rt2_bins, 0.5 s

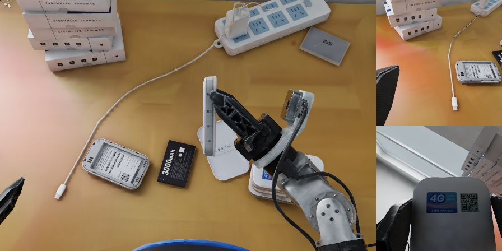R 342 -17 196, 60 72 34, 53 -3 -85, 64. L 233 278 166, 87 -39 -30, -39 -92 6, 82. Camera 42 8 739, 42 2 -91, 4 -100 0

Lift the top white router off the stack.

0 128 130 128 132 130 126 98 128 128 128 128 128 128 0
